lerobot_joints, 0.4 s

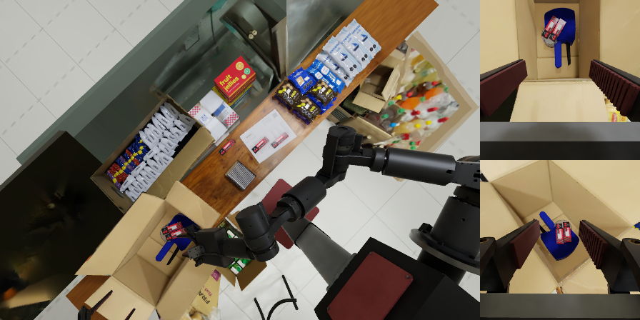R joints -16 98 64 -68 33 76 11, 491 260 264, 39 59 -70, 84 -55 0, 55. L joints 19 40 -84 -60 -76 124 60, 529 508 291, 1 -35 -94, -100 -4 0, 83. Camera 502 -50 980, 3 -4 -100, -77 -63 0
{"right_j1.pos": -15.8, "right_j2.pos": 97.9, "right_j3.pos": 64.3, "right_j4.pos": -68.1, "right_j5.pos": 33.0, "right_j6.pos": 76.1, "right_j7.pos": 11.0, "right_grip.pos": 64, "left_j1.pos": 19.1, "left_j2.pos": 40.0, "left_j3.pos": -83.7, "left_j4.pos": -60.0, "left_j5.pos": -75.8, "left_j6.pos": 123.8, "left_j7.pos": 60.2, "left_grip.pos": 96}

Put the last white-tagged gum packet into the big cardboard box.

{"right_j1.pos": -15.0, "right_j2.pos": 93.3, "right_j3.pos": 65.3, "right_j4.pos": -80.5, "right_j5.pos": 35.8, "right_j6.pos": 86.2, "right_j7.pos": 15.1, "right_grip.pos": 100, "left_j1.pos": 19.1, "left_j2.pos": 40.0, "left_j3.pos": -83.7, "left_j4.pos": -60.0, "left_j5.pos": -75.8, "left_j6.pos": 123.8, "left_j7.pos": 60.2, "left_grip.pos": 100}
